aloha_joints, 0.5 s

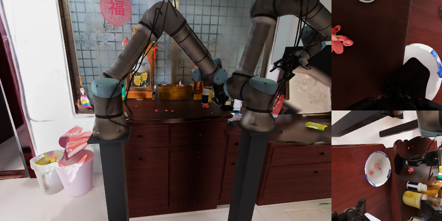R joints 16 -73 91 -63 -70 -70, 322 -667 324, 15 73 -67, 15 65 74, 88. L joints 16 -51 94 -151 -92 97, 315 -325 131, 5 -32 -95, 13 -94 32, 9. Camera -715 199 445, 95 -13 -30, -13 -99 1
[0.273, -0.898, 1.634, -2.629, -1.610, 1.693, 0.11, 0.279, -1.275, 1.583, -1.102, -1.220, -1.225, 1.00]

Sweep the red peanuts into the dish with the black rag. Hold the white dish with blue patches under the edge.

[0.287, -0.952, 1.721, -2.656, -1.613, 1.698, 0.00, 0.279, -1.275, 1.583, -1.102, -1.220, -1.225, 1.00]
